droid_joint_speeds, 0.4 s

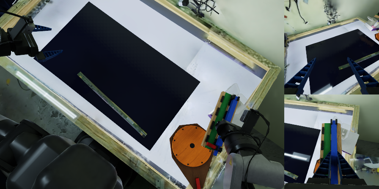R joints -105 -95 80 -94 79 -66 106, 497 -339 203, 54 12 -84, 21 -98 0, 18. L joints 18 71 69 -116 -71 -81 -76, 339 404 261, 75 -33 -57, -41 -91 -1, 101. Camera 249 -66 927, 18 9 -98, 60 -80 4

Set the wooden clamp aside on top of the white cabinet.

[0.02, 0.35, 0.11, 0.86, 0.23, -0.07, 0.21, 1.00, 0.00, 0.00, 0.00, 0.00, 0.00, 0.00, 0.00, 0.00]
